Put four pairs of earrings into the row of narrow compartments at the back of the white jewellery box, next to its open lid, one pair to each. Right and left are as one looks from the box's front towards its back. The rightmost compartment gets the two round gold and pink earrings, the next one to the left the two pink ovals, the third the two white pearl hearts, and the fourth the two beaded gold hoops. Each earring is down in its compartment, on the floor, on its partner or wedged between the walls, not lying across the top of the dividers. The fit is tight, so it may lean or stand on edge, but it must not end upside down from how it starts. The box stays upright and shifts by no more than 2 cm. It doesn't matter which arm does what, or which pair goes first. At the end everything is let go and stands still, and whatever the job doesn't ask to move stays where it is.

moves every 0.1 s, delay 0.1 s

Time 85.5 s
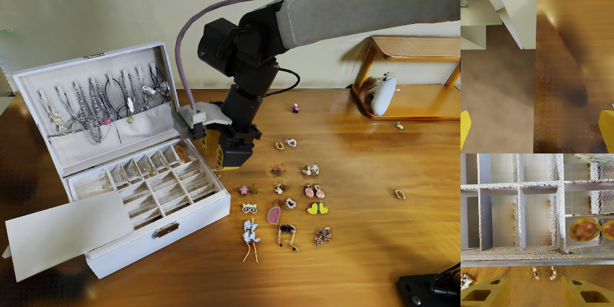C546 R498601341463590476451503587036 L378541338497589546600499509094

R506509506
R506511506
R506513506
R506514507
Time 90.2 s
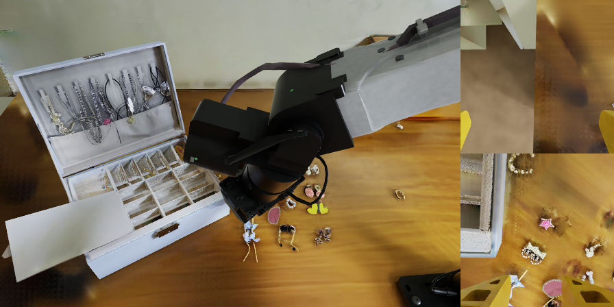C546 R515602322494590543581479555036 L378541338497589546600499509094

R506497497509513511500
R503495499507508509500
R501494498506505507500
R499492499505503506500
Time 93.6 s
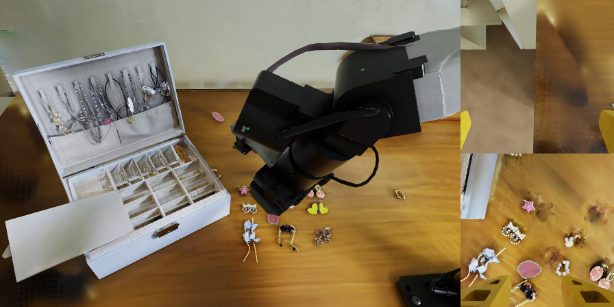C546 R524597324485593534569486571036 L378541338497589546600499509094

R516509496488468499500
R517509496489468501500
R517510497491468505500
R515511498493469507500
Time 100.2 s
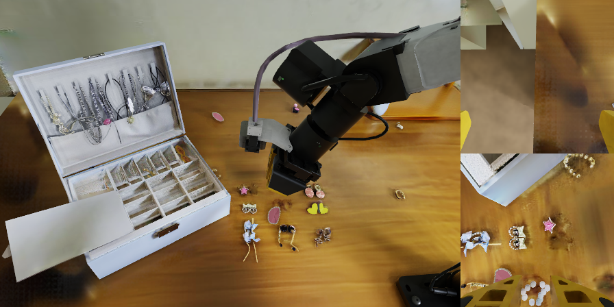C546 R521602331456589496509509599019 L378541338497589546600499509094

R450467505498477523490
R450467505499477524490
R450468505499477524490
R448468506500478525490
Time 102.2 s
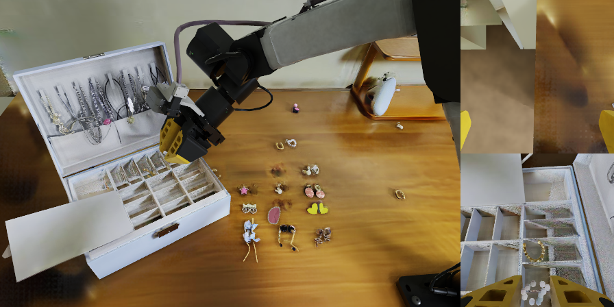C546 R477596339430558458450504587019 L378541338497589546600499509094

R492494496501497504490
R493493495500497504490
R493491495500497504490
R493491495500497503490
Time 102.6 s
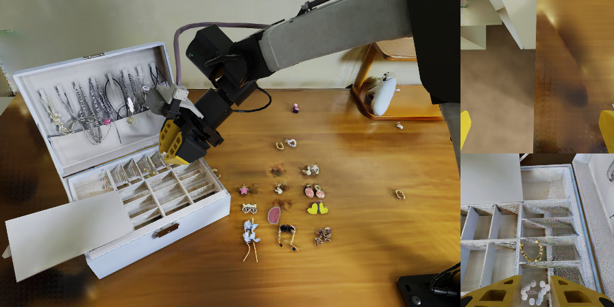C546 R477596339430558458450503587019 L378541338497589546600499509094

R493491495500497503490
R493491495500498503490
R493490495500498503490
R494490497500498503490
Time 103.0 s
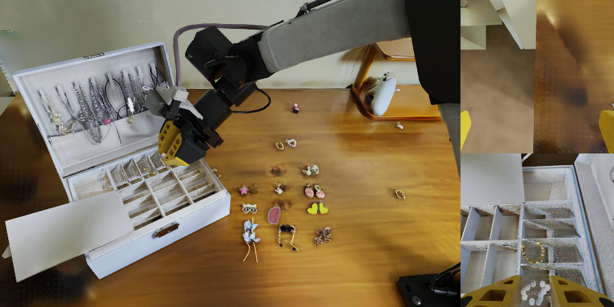C546 R476596339430557457449503586019 L378541338497589546600499509094

R496492500
R498495501
hold
hold
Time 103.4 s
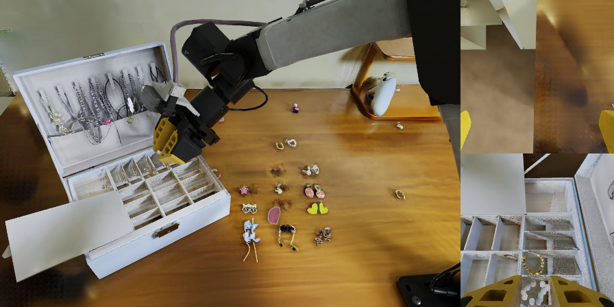C546 R475594338429555456448502585019 L378541338497589546600499509094

hold
R500503499499500501490
R499506498498499502490
R499510498
R502514497497499499490
R503515497
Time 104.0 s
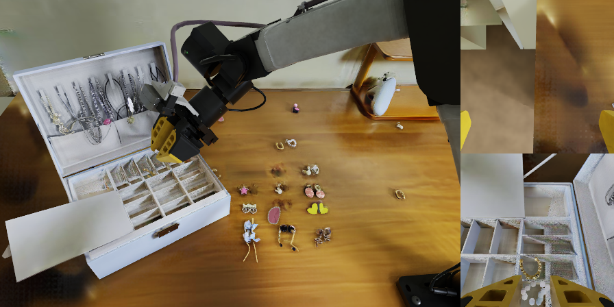C546 R474594338428553455447500585019 L378541338497589546600499509094

R503515498
R503515498
R503514498
R504513498
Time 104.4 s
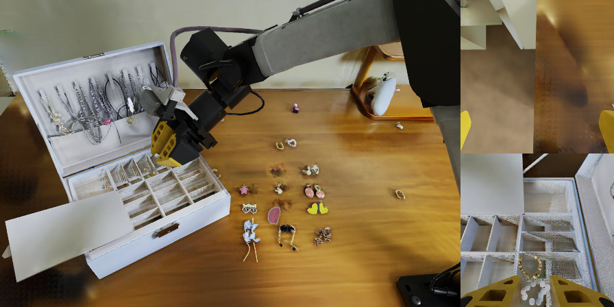C546 R474596338429553454447501585019 L378541338497589546600499509094

R505511497
R505511497
R505511497
R505511497
R504509498
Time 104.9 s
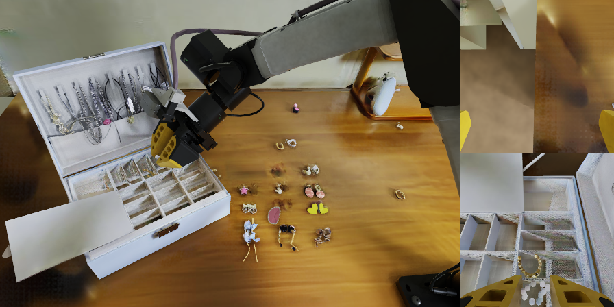C546 R474597338429553454446501584019 L378541338497589546600499509094

R502506499
R501503500
hold
hold
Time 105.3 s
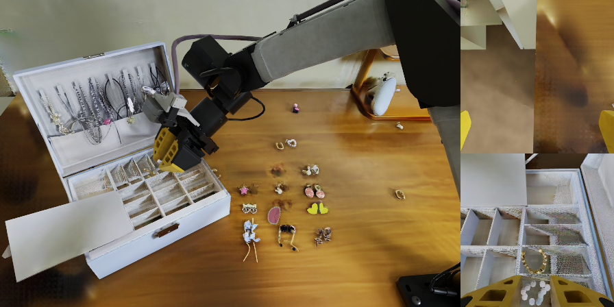C546 R474599337429553453446503584019 L378541338497589546600499509094

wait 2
R500500500500501500514
R500500500500501500508
R501499500500501500505
hold
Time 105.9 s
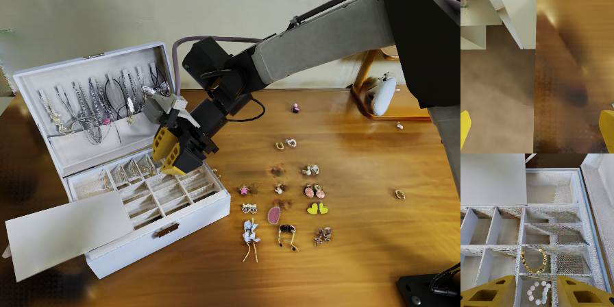C546 R474600337429553453446502584028 L378541338497589546600499509094

hold
hold
hold
R501491501
R501484501
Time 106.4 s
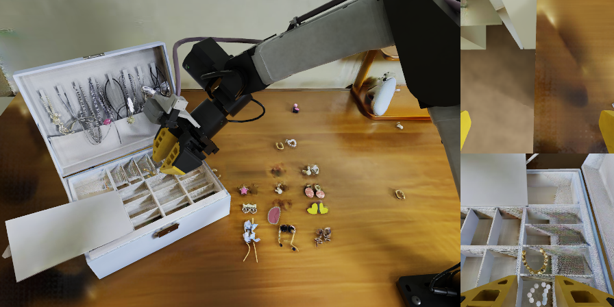C546 R474600337429552453446502584026 L378541338497589546600499509094

R506480500502501498500
R510477500504501497500
R519477505510502493505
R527480510515502490505
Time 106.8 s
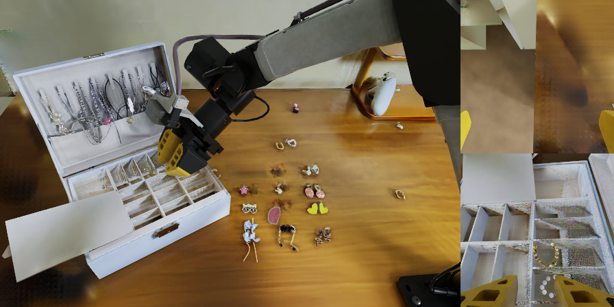C546 R478599335432556453448509585027 L378541338497589546600499509094

R530485515520500488506
R530491518522498486500
R530496522523496484500
R528496526523495485500
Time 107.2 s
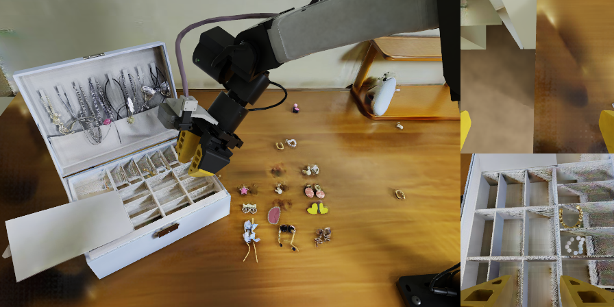C546 R488599335446573458449510585034 L378541338497589546600499509094

R524495529523494487500
R522498529520494489500
R522501528518495489500
R518502525515497491500
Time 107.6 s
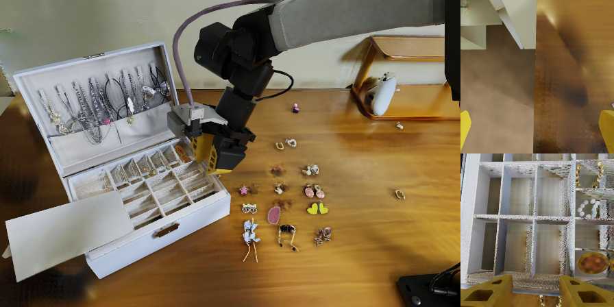C546 R495600337459584465444507582034 L378541338497589546600499509094

R515506522512499494500
R514509520510500495500
R515512519509501494500
R512510515507501495500
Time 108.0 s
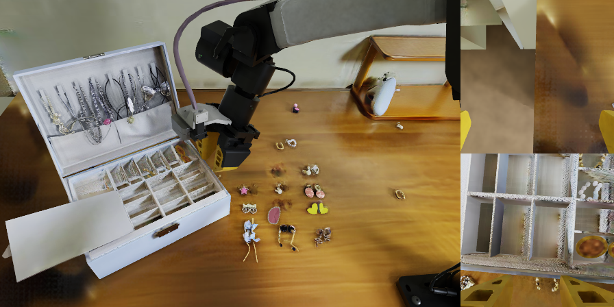C546 R498601340463588470442504582034 L378541338497589546600499509094

R507508511505500497500
R502506509503500500500
R502507508
R503509507
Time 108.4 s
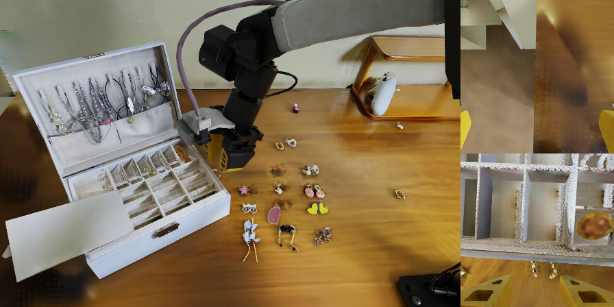C546 R500604342466590474443503582034 L378541338497589546600499509094

R502507506
R502505505
R501504505
R501504505
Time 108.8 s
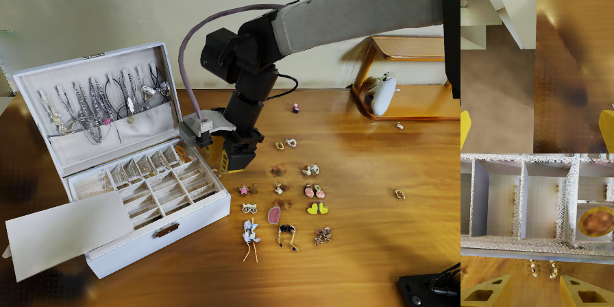C546 R500605342466590474444502583034 L378541338497589546600499509094

R501503505
R501503504
R500503503
R500501502
R499499502
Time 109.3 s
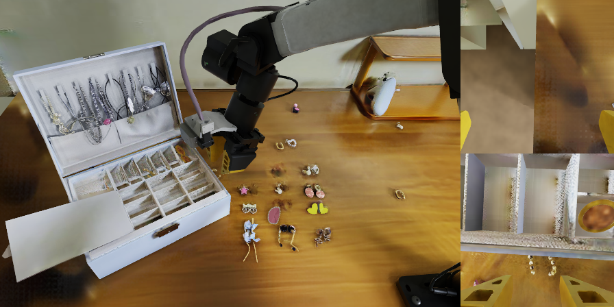C546 R501607343466591474443502582034 L378541338497589546600499509094

R499498502
R499498502
R498498501
R498498501
R498498501
R498498501
R498498501
R498498501
hold
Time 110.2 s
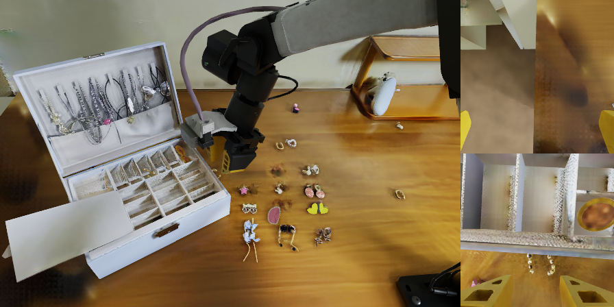C546 R501607343466591475443502582034 L378541338497589546600499509094

hold
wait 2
R497505498
R494509496
R494513495500499500500
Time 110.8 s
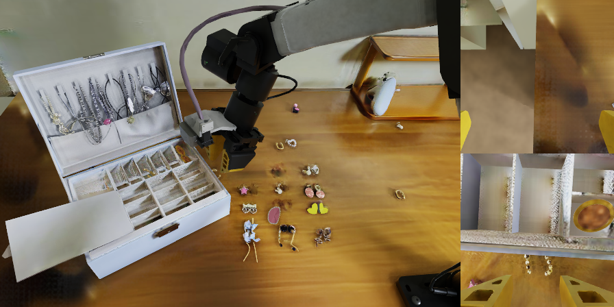C546 R500607344466591475443501582034 L378541338497589546600499509094

R497514495
R498513493
R500511491
R502512490
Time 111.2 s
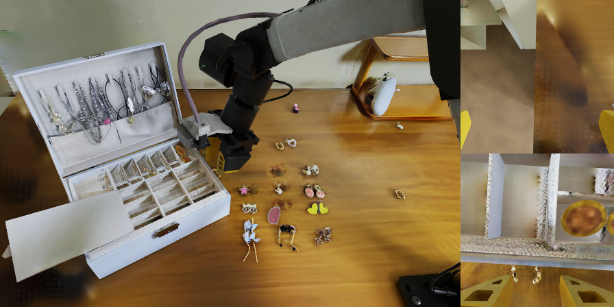C546 R498609345464590476443499582034 L378541338497589546600499509094

R502513489
R503516489498500497500
R504518488498500497500
R504515488497500496500
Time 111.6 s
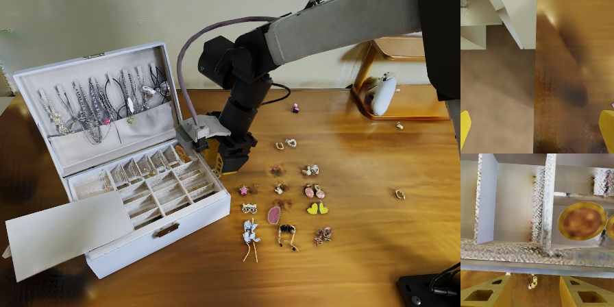C546 R497611346463590477443498582034 L378541338497589546600499509094

R505512488497500496500
R505512488497500496500
R505512488497499496500
R505512488497499496500
R505512488497499496500
R505512488497500496500
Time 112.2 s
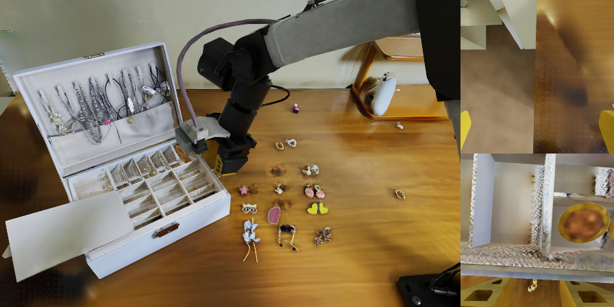C546 R497611346463590477443497582034 L378541338497589546600499509094

R506511490497500496500
R506512490497500496500
R506511490498499497500
R506505490498500497500
R506499490497500496500
R507496491497500496508
R506493494498500497508
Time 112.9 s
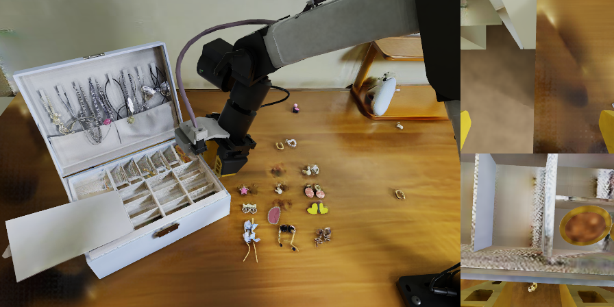C546 R497611345464590476443499582036 L378541338497589546600499509094

R503493497
R500492500
R499492500
R499492500
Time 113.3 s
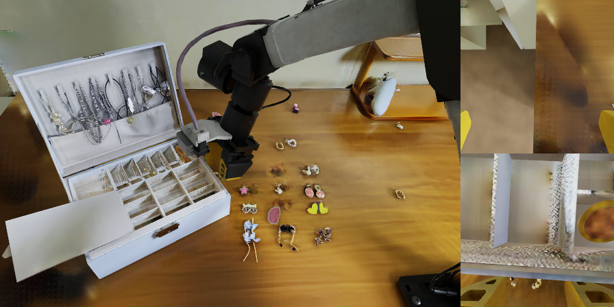C546 R499611344467591475443502582041 L378541338497589546600499509094

R499492500
R499492500
R498492501
R498492501
R497492501
R497492502
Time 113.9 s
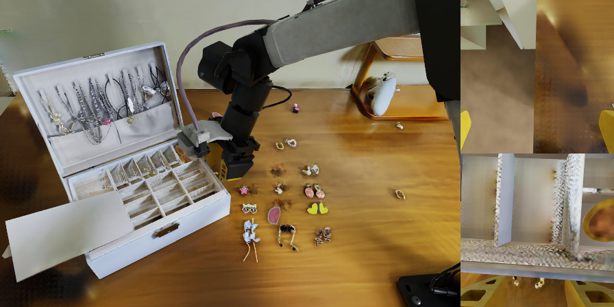C546 R499611343467591474443503582041 L378541338497589546600499509094

R497492502
R498492502
R498493502
R498494502
R499496501
hold
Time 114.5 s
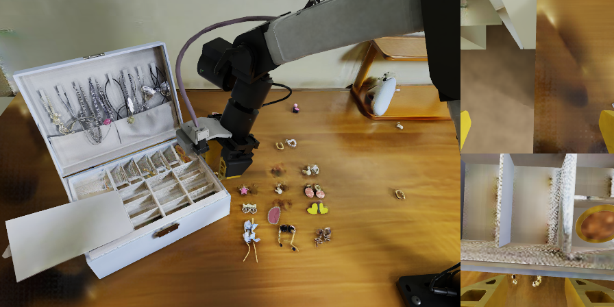C546 R499610344466591475443501582041 L378541338497589546600499509094

hold
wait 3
R501501497
R502502493
R503504491
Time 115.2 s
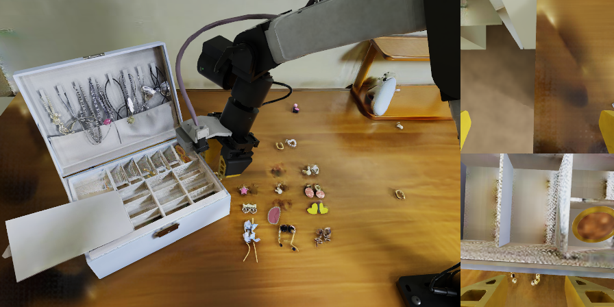C546 R499609344466591476443501582041 L378541338497589546600499509094

R505507490
R505512492
R505515494
R504516496
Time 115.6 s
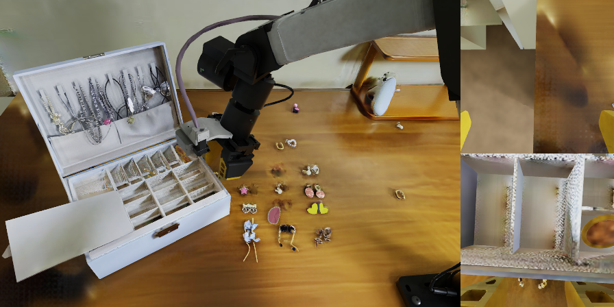C546 R499609342465590476443500582041 L378541338497589546600499509094

R504516496
R504517496
R505518495
R505517495
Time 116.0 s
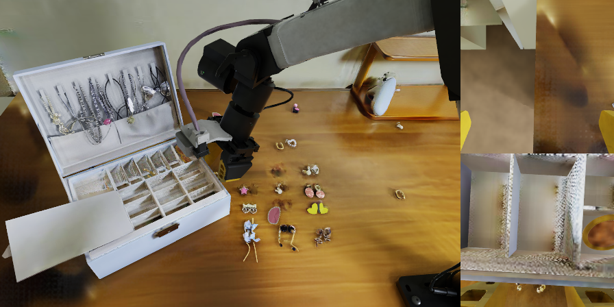C546 R498610342464590477443499582041 L378541338497589546600499509094

R506517495498500497500
R506516495498500497500
R506516495498500497500
R506515495498500497500
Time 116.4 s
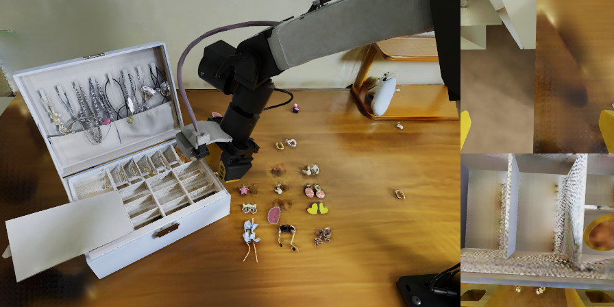C546 R498611342464590477444499583041 L378541338497589546600499509094

R505515495498500497500
R504512496498500497500
R503510497
R502509498
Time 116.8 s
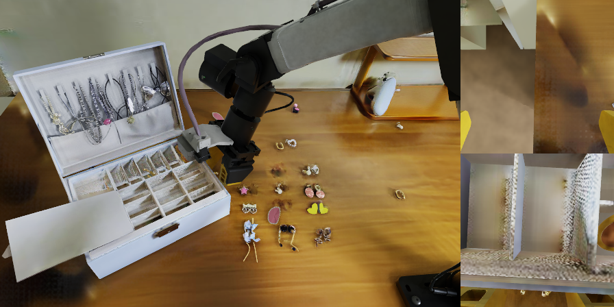C546 R499612341465591476444499583041 L378541338497589546600499509094

R502509498
R501507499
R501504499
hold
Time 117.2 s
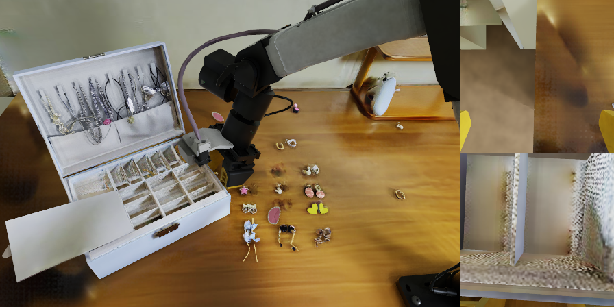C546 R500614341466591476444501583041 L378541338497589546600499509094

R500501500500500500460
R500501500500500500460
R501501500500500500478
R501501500500500500478
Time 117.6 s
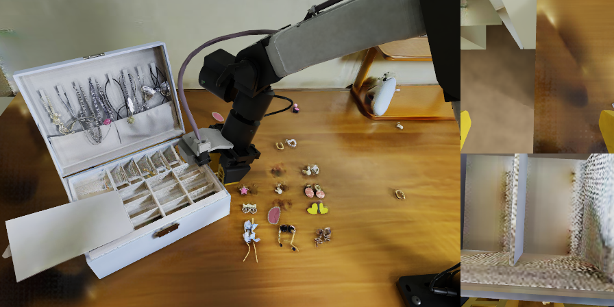C546 R499614341466591476444501583023 L378541338497589546600499509094

R501501499500500500478
hold
hold
hold
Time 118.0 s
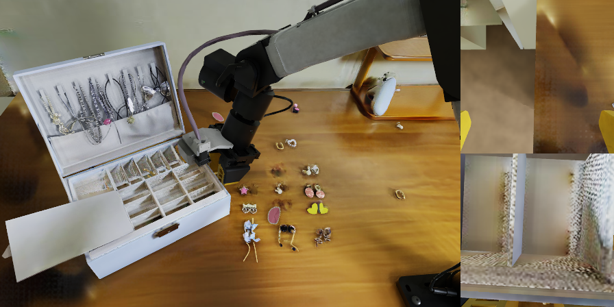C546 R499614341466591476444501583023 L378541338497589546600499509094

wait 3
R501501499
hold
R505494502499507497490
R508488504499513494490
R510484506500520491490
R511480509501524490490
R509477511503526491490
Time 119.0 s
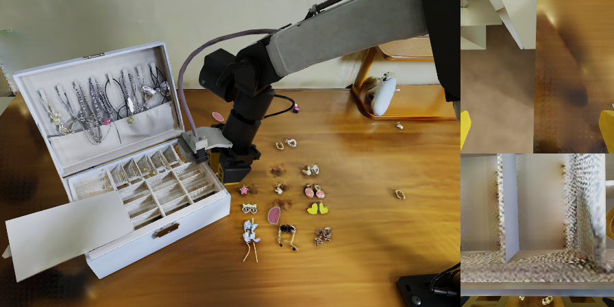C546 R501614341468592477453506588023 L378541338497589546600499509094

R508474511504527492490
R506472511504527493490
R506470510504527494490
R505470511505527496490
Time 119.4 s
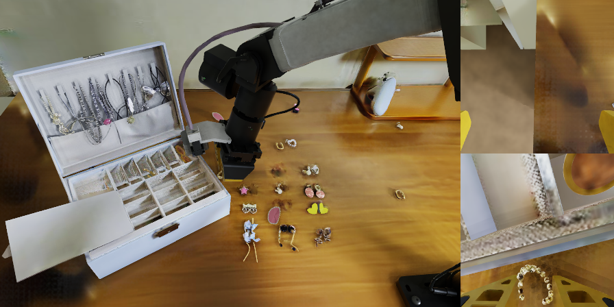C546 R504612343475596485478510597023 L378541338497589546600499509094

R503469512506528497490
R503469512507528498490
R505470511506528498490
R506472511506528498490
